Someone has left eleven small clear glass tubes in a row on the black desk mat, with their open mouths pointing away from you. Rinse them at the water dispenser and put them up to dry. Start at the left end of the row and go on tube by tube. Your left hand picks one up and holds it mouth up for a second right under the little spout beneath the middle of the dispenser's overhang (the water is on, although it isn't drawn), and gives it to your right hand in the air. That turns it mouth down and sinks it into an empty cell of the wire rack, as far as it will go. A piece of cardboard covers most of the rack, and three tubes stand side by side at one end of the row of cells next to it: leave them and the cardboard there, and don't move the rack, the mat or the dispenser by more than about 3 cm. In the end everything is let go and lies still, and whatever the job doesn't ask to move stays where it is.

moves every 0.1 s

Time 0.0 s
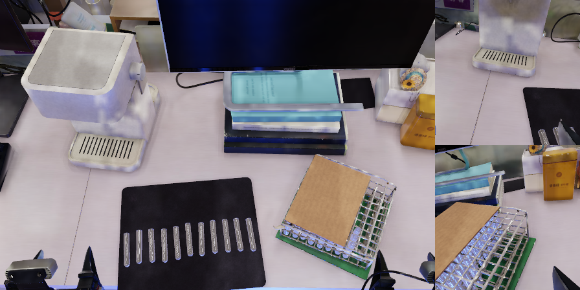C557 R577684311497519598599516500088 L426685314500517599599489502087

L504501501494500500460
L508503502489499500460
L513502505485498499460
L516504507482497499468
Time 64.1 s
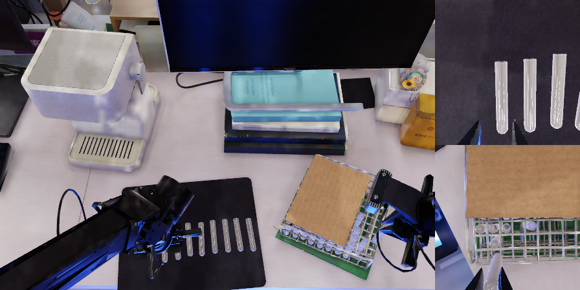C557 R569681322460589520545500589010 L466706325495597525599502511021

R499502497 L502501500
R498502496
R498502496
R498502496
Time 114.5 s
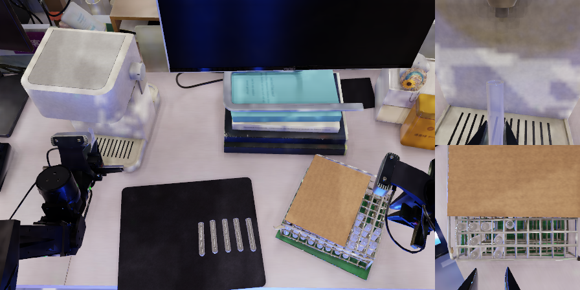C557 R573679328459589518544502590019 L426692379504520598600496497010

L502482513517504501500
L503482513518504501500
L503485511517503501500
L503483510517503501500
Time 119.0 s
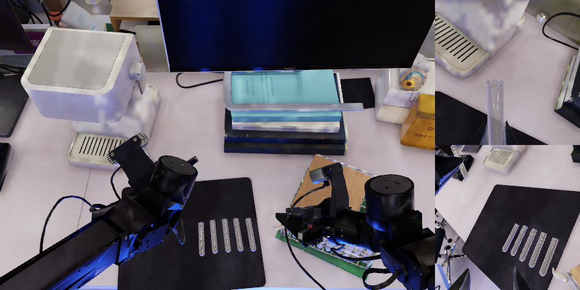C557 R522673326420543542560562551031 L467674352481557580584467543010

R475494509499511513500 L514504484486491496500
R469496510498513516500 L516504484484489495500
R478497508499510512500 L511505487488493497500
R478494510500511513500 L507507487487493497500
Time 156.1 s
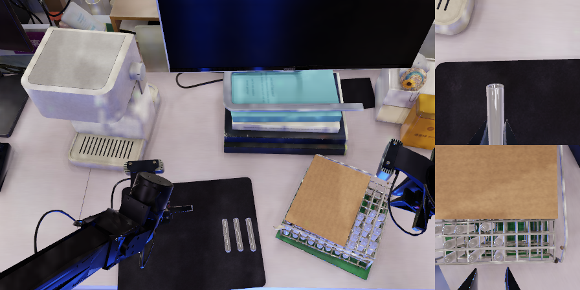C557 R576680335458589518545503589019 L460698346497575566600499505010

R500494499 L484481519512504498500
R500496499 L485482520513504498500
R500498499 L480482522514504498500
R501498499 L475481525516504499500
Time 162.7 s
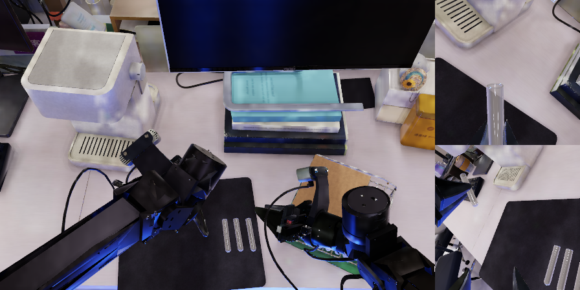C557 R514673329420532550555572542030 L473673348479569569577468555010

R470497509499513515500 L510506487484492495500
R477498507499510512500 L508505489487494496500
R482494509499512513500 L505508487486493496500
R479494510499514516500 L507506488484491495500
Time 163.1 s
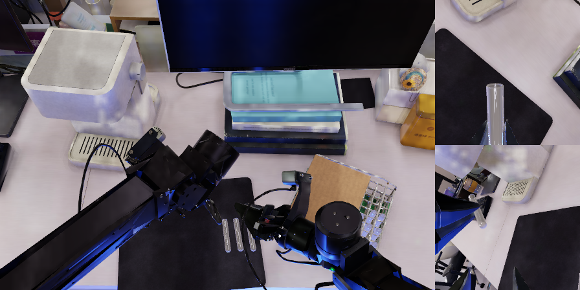C557 R504673330422523558549581534030 L478673346480580556569470566010

R484497506499510512500 L504506490488494497500
R489495507499511513500 L501507489486494497500
R487495508499513516500 L503505490484492495500
R491497506499510512500 L501506491487494497500
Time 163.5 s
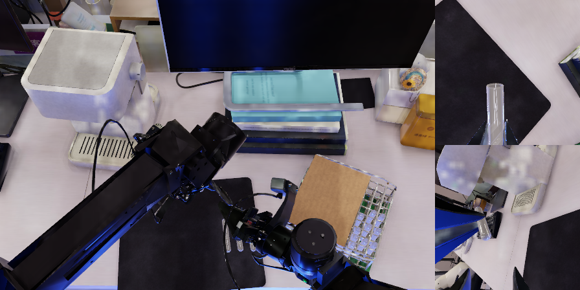C557 R498675331426514566540588526030 L481673344484589542561475576010

R494494507500511514500 L499507489488495498500
R493494508500512516500 L500505490488495498500
R494496505499509513500 L499505492490495499500
R497494506499510513500 L498506492492497500500
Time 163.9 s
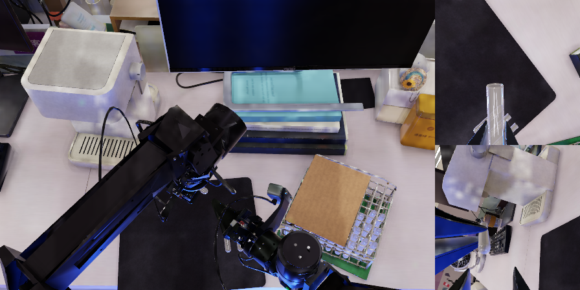C557 R495675333432506573530593520030 L483673342486594532555480581010

R497494506499511515500 L498505493494498501500
R497495505499510514500 L497505494495498501500
R498493506499510514500 L496505494495499502500
R497493506499511514500 L496505495496499503500
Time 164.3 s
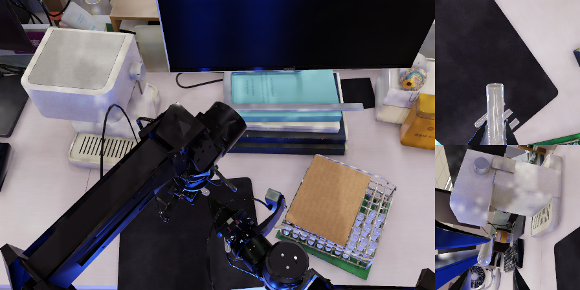C557 R492675334440499580518597515030 L483673341488595530553481582010

R498496505500509512500 L496505496497500503500
R500496505500507509500 L495504496497500503500
R502495504501505506500 L495504496497500503500
R502495502501503504500 L496504497498500502500
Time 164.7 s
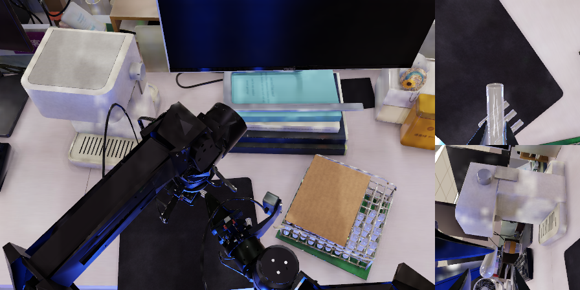C557 R491675335445495583512598514030 L483674341486595528554484583010

R503497501501502503500 L498502499
R503497501501502502500
R502497501
R502498501
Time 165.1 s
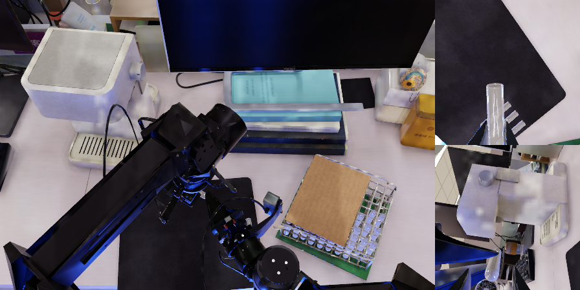C557 R492675335446494584511598514030 L482675340486595527554485583010

R502498500
hold
hold
hold
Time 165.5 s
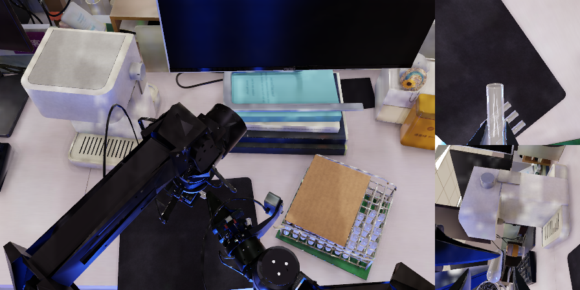C557 R492674335447494584511598514030 L482675340485595527554485583010

hold
R496500502
R492500505
R490500506
R491502505
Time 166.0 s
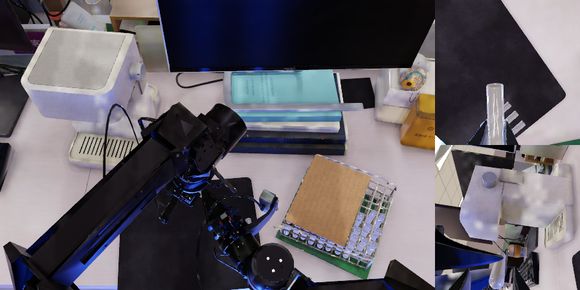C557 R490673337447492584510598515030 L482675341485595527554485583010

R493503504499500500493
R496503503499500499493
R498502502499500499480
R499502501499500499483
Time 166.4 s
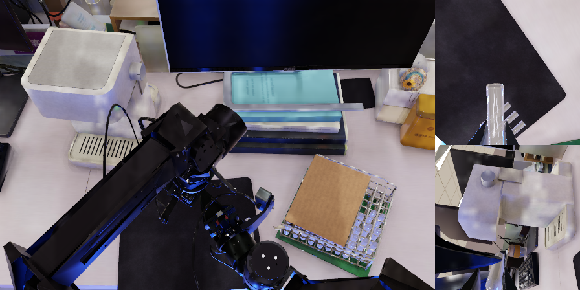C557 R488674338447493584510598514013 L482675341485595527554485583010

R499502501499500499492
hold
hold
hold
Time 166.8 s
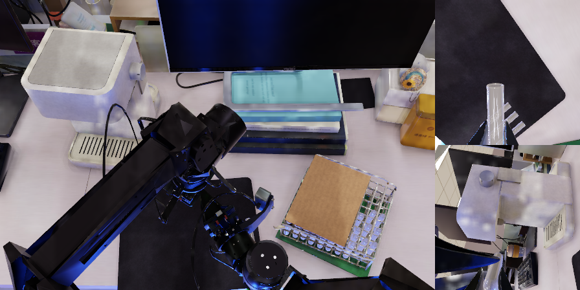C557 R488674338447493584510599514010 L482675341485595527553485583010

L500500500500500500520
L500500500500500500520
L500500500500500500511
hold
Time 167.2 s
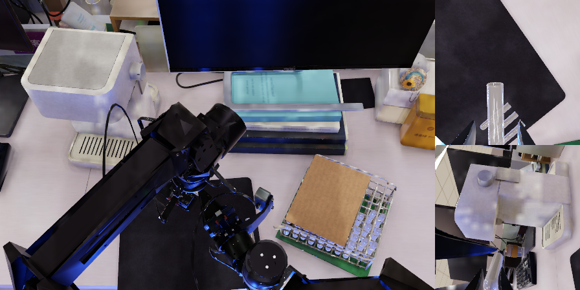C557 R488675338447494584511599513010 L482675341485595527553484583029

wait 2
R502499498501499499500
R505498497501497498500
R512498494502494492500 L499500500
R518498492503491487500 L498500501
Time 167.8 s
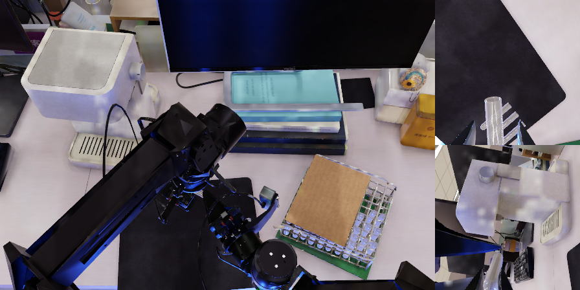C557 R491673336442496582515598515010 L482675341485595527553485583029

R526498492504490484500 L496501502500503500500
R532499493504489483500 L495502504500505501500
R525501495503491487500 L497501504500504500500
R525502496502491487500 L501504501499506500500
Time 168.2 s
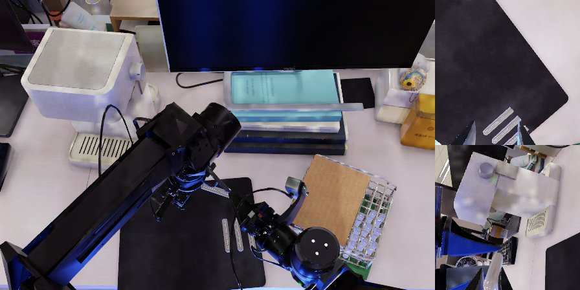C557 R503671335433503574529593521010 L480676342485595527557486581029

R530503496502489485500 L503508499499509501500
R526501498503491487500 L504507499499509500500
R525504497502490486500 L508509498499509500500
R529504498502489485500 L512513495499510500500
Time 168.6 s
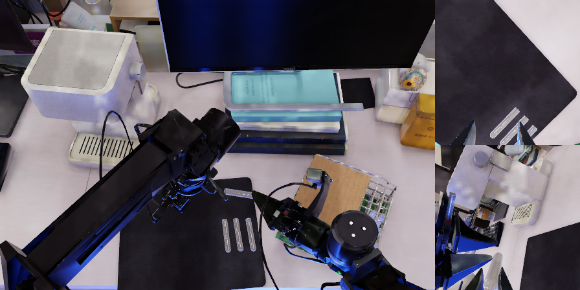C557 R514670335427513567540587528010 L481679341486595527565488575029

R526502499502491487500 L511512495499508500500
R525502499503490487500 L512512495500509499491
R530502500503489485500 L513513495500510500491
R525502501503491488500 L512511496500508500500
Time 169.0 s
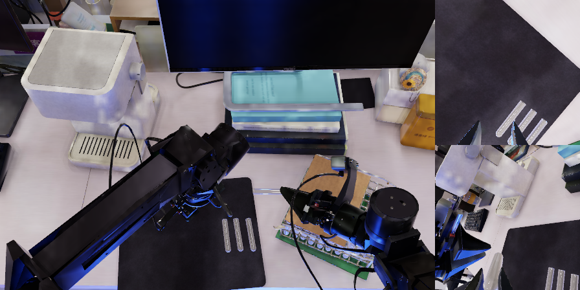C557 R526669336423523560550579535010 L485684338488595528573489568021

R525503500502490488500 L513511495499509500500
R530503501502488486500 L513514494499510500500
R526502501502490488500 L511513495499508500500
R525505499502489487500 L512513495499508500500
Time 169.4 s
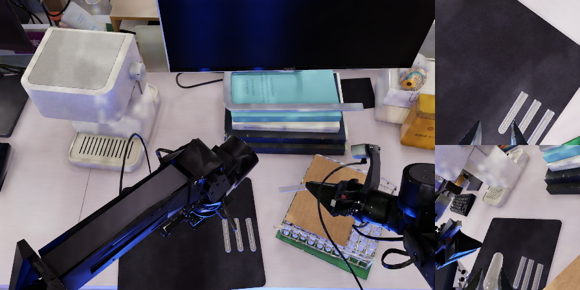C557 R537669337421533552557570543010 L488689336490595528580491560021

R530506501502488486500 L514514494499509500500
R526505501502490488500 L512513495499508500500
R525507499502489488500 L512515495499509500500
R529505501502488487500 L513517494499510500500
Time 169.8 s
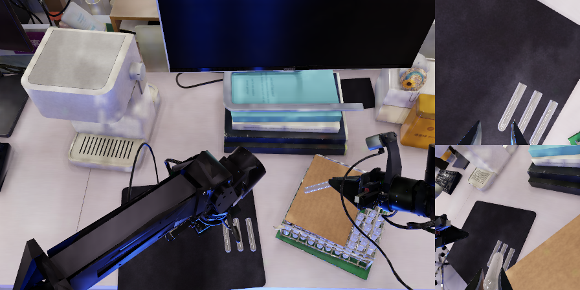C557 R549669340422545545563558551010 L492694334492595529585492551021

R525505500502490490500 L511515495499508500500
R524507498501489490500 L511513496499509500500
R528506501502488488500 L510513496498510501500
R525506501502490490500 L508512497498509501500
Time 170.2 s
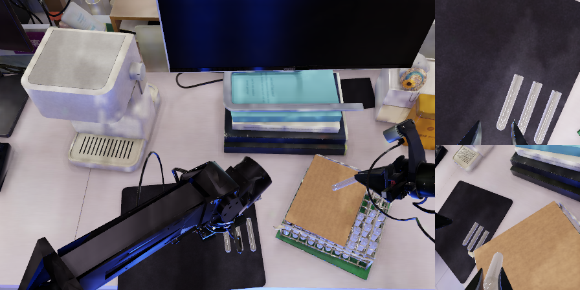C557 R560670342425555538565547560010 L495698332494596528591494542021

R522509499501489488500 L508512496498510501500
R524510501502487485500 L508512496499511501500
R517508499501491490500 L507509497499508500500
R513510497501490490500 L506508498499508500500
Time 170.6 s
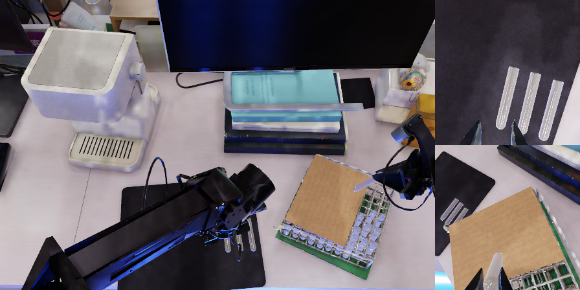C557 R568673344431565531564534569010 L497701331495596528595495532021

R514510499501489487500 L505509499498510501500
R511508499501492490500 L504508498498508501500
R509509497501491489500 L504508498498509501500
R509510498501490488500 L504507499499510500500
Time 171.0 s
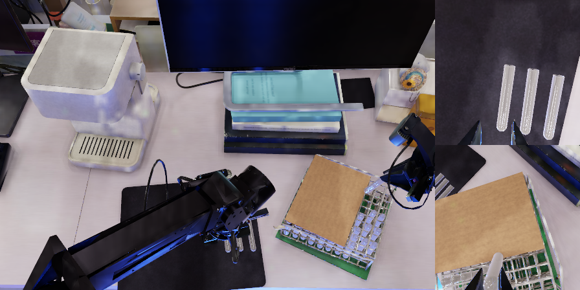C557 R573676345439575526560522577010 L498703331496596527597497522021

R507509498500492490500 L504507499499508500500
R504509497500492490500 L503505499499507500500
R502509497501491490500 L503504499499506500500
R502509498500491490500 L503505499499505500500
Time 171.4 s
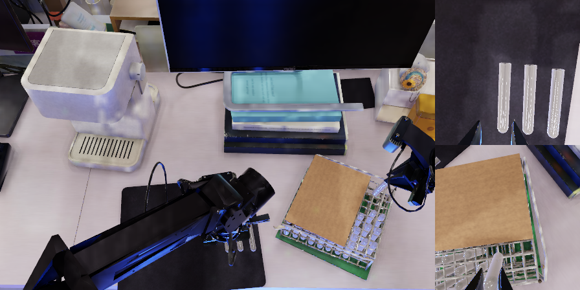C557 R575678345448582523554511583010 L498704330498596527599498515021

R502509498500491489500 L503505500499504500500
R502510497501490488500 L502505500499504500500
R501507496500493492500 L502504499499503499500
R500506497500495495500 L502503499
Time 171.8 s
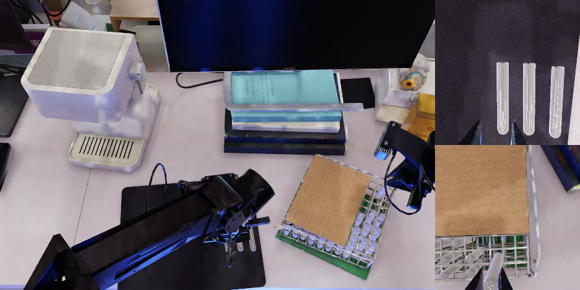C557 R576681345457588520547503588010 L498706330498596526599499511021

R499506497499496496500 L502502500
R499504497499497498500 L502501500
R499503497 L502501500
R498502497
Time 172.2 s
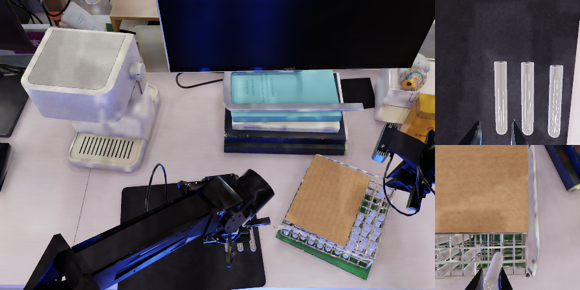C557 R576682345459589519545501589010 L499706330499597526599498510021

R498502497
R499502497
R499502497
R498502497
R499502497
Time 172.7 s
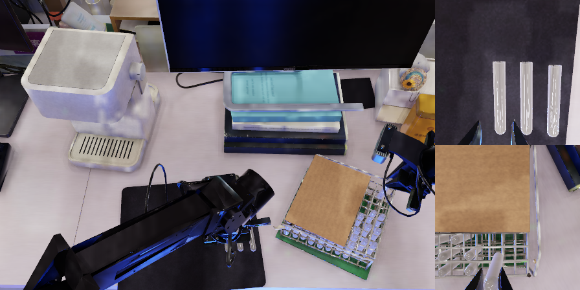C557 R576682344459589519544502590010 L499706330500597526599498510021

R499501498
hold
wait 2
R499501500
R499502501
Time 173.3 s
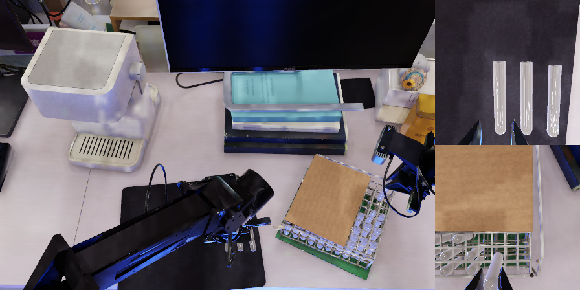C557 R576682344459589518544503590010 L499706330500597526599498510021

R500504501
R500506501
R500507502
R500507502
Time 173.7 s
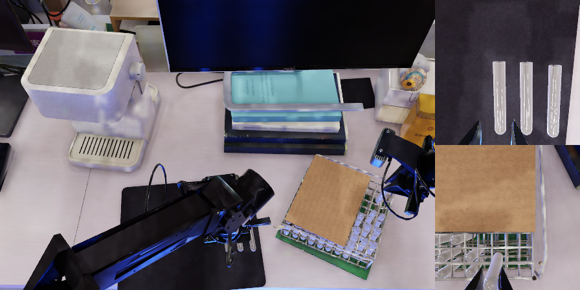C557 R576685344459589517544503590010 L499706330499597526599498510021

R500505502
R500505502
R500506502
R500506501
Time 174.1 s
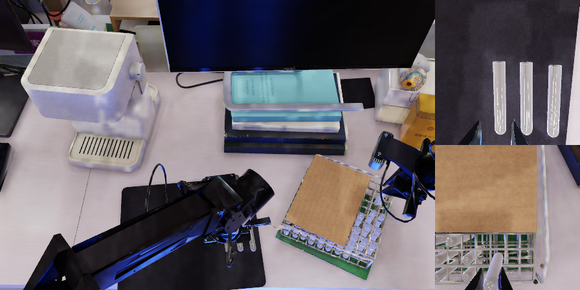C557 R576687344459589517544503590010 L499706330499597526599498510021

R500503502
R500500502
hold
hold
hold
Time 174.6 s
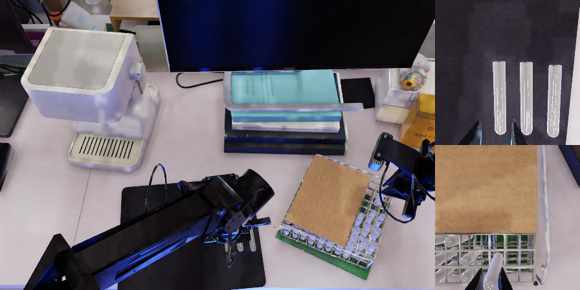C557 R576688344459589517544503590010 L499706330499597526599498510021

hold
hold
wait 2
R500504500 L500505501
R500508500 L500511503
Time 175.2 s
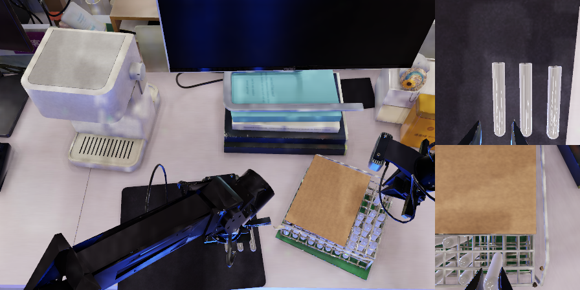C557 R576688344458589518544503590010 L499706330500597526599498510021

R500513500 L500518504500500498500
R500515501 L500520505
R500516501 L501517506
R500517501 L502514505500500498500
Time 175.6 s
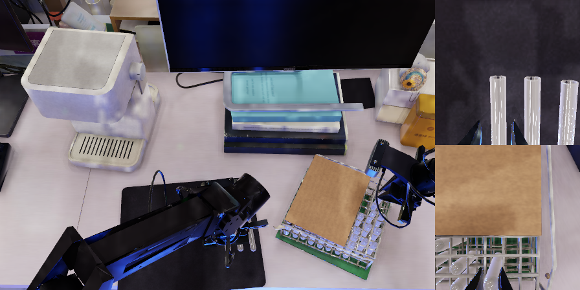C557 R576694344458589518544503590010 L499714332501597526599496511021

R500514500 L501510503
R500512500 L501506502
R500507500 L501504501
R500505500 L501504501
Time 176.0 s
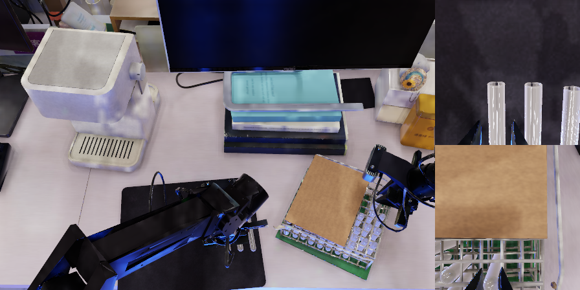C557 R576698344458589518544502590010 L499715333502597526599495511021

R500503500500501499508 L501504501500500500487
R500502500500501499508 L500504501500500500487
R501501500500500499506 L501503500500500499494
L499503499
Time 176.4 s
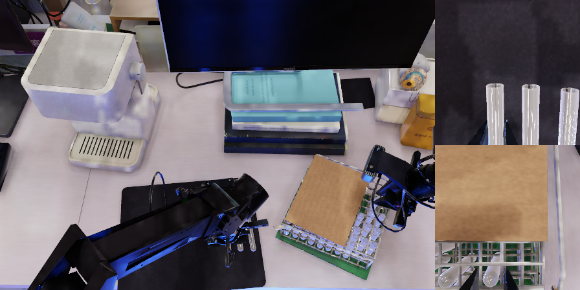C557 R576698344458589519544502590017 L499715333503597526599494511010

L499503500
L499503500
R501497499 L498498500502500501500
R501493499 L497492500504500501500
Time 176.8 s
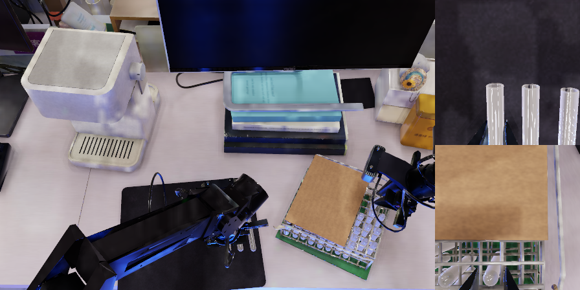C557 R576698344459589518544502590017 L499715333503596527599494511010

R501482499 L489482504511501501500
R500473500 L481472507516501502500
R500468499 L470463517520501501500
R499468498 L460462522521501501500
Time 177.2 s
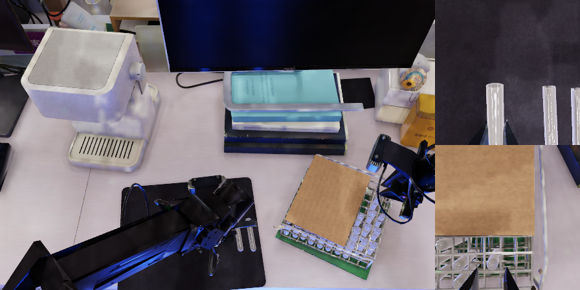C557 R576688345459589519545501590017 L490707335503590543599493507010

R499475497 L458470523518501502500
R500482497 L464476520516501502500
R500485498 L467480518514502501500
R500490499 L480484512510501501500
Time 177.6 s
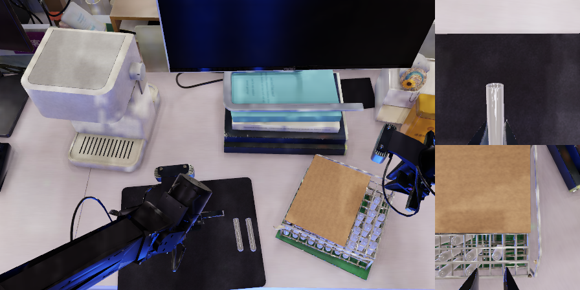C557 R576681344459589519545502589017 L476700342503582558600493505010

R499494499 L480485514511501501500
R499496498 L475486514512501501500
R500495499 L466483519514501500500
R500496500 L481485514510501500500
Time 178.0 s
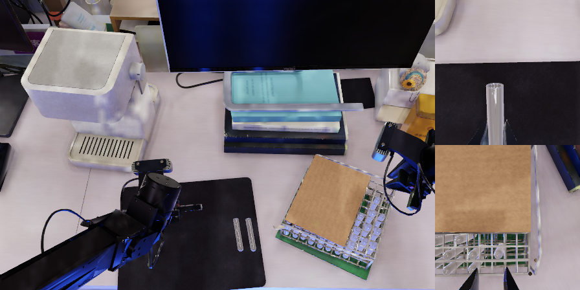C557 R576680344459589518545502589017 L466698347502574567600493504010

R500497500 L482486515510502500500
L476487516511502500500
L467484520514501500500
L482486514510502500500
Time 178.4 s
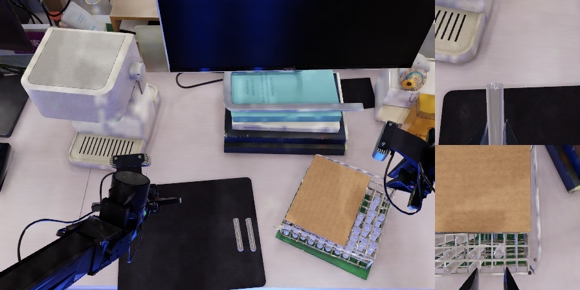C557 R576679344459589518544502590017 L456695352503566575600493502010

L484486516511502500500
L478486518512502500500
L469485522514501500500
L482486516511502500500
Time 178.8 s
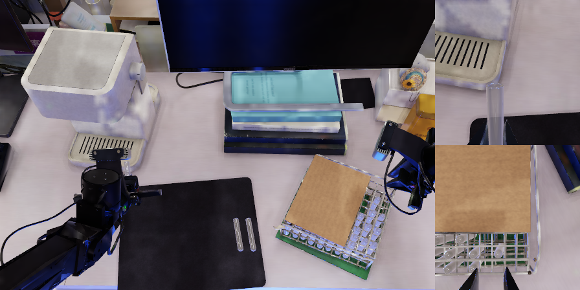C557 R576679344459589518544502590017 L447693358503557582600493501010

L484487517511502500500
L479489521512502500500
L471488525513501501500
L483488517510502501500
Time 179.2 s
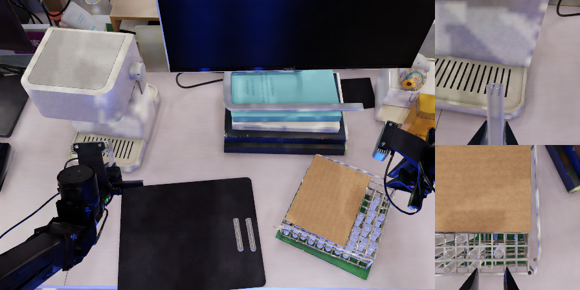C557 R576679344459589518544502590017 L438692365504547588600493499010

L486487519512503501500
L482487524516503501500
L483488519514501501500
L487486519516502501500
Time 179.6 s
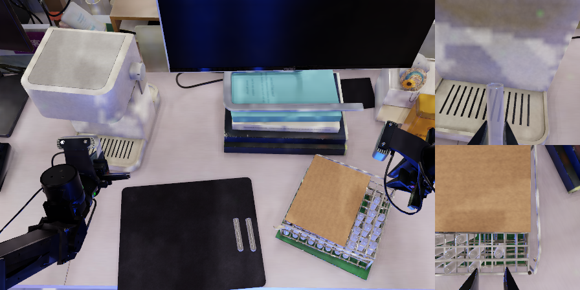C557 R576679344459589518544502590017 L431691371504536593600494498010

L490486522518503500500
L491488517514502500500
L494483517516502501500
L496484518517502501500
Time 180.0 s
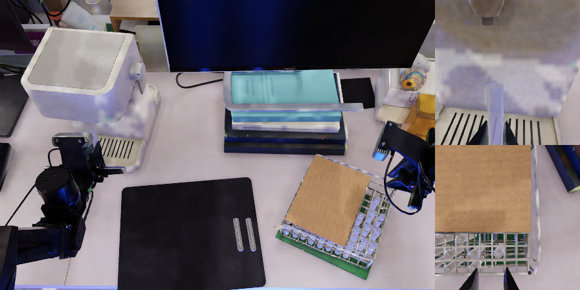C557 R576679344459589518544502590017 L428691378507519598600495494010

L496487513514501501500
L498485511515501501500
L499485512516502501500
L499488511514502501500
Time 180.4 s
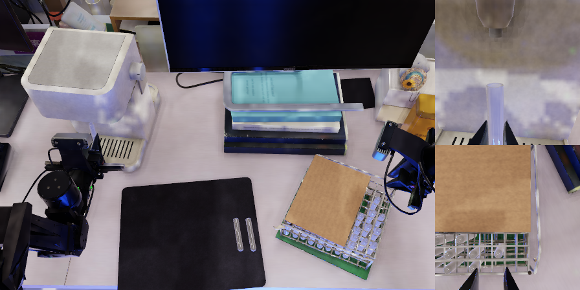C557 R576679344459589518544502590017 L427690382508505600600496492010

L500486509514501501500
L500487508514501501500
L501488507513501501500
L501488506511501501500
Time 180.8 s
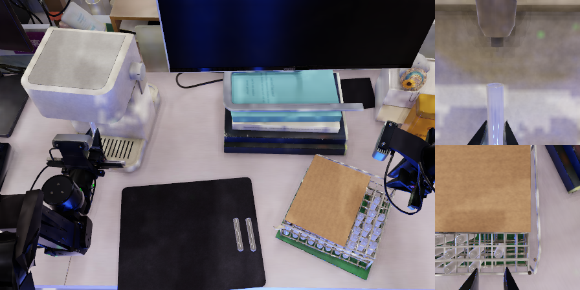C557 R576679344459589518544502590017 L427689385509492599600498491010

L501488506510501501500
L501490504507501500500
L501491501504501500500
L501492500503501500500
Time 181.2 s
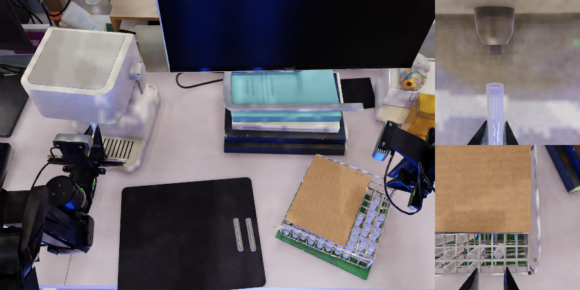C557 R576679344459589518544502590017 L427689387510487599600499490010

L500492500
L500492501
L501493501
L501494500
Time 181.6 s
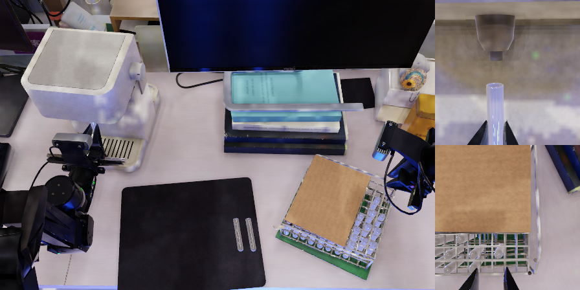C557 R576679344459589518544502590017 L427688387510485598599499490010

L501496500
L501497500
L501498500
L500498500
L500498500
hold
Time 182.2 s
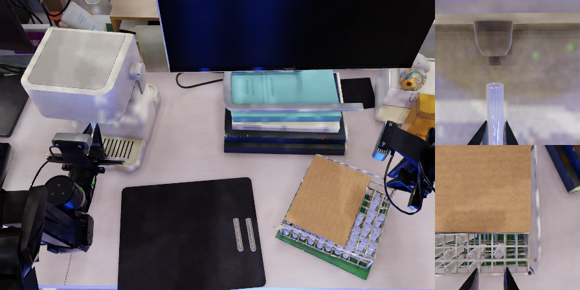C557 R576679344459589518544502590017 L427687387510485598599499490010

hold
hold
hold
R497497499499503504515 L500500495498498499500
R493495498498506508515 L499501490496497497500
